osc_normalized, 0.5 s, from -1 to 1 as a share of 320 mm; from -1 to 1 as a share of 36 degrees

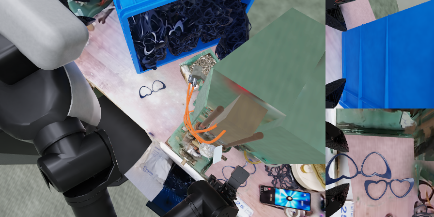R 314 -549 49, 30 -2 -95, 28 -96 11, 65. L 267 341 254, 79 -21 -58, -26 -97 0, 92. Camera 152 -336 1059, 14 20 -97, 82 -57 0

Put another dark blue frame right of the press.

[0.031, 0.006, -0.097, -0.004, 0.010, -0.053, -0.73, 0.000, 0.000, 0.000, 0.000, 0.000, 0.000, -1.00]
